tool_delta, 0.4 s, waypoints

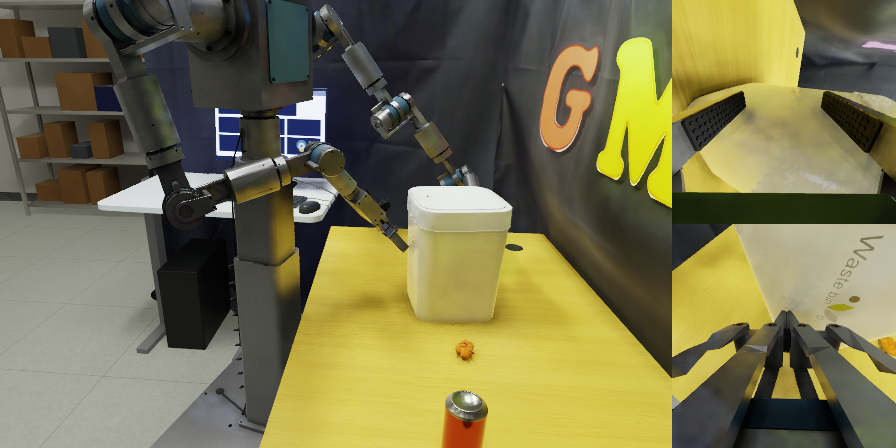R 174 468 1116, 61 74 28, 40 1 -92, 0. L 411 483 1132, -6 35 -93, 6 -93 -35, 93. Base. Camera 620, 0 34 94, 100 0 0

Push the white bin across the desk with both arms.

R499513499498500502500 L505507520501497502499 B500500500
